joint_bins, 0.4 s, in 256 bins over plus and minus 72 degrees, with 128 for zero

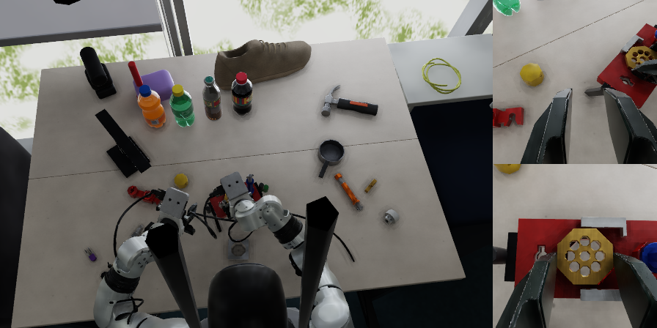R joints -61 -6 23 11 96 70 -75, 347 25 85, 56 22 -80, 38 -93 1, 42. L joints -35 56 -1 -28 -87 71 26, 323 131 141, 72 -38 -58, -46 -89 0, 24. Camera -27 12 1047, 44 -3 -90, -8 -100 -1

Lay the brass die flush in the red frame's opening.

129 128 128 128 128 128 128 0 128 128 128 128 128 128 128 77
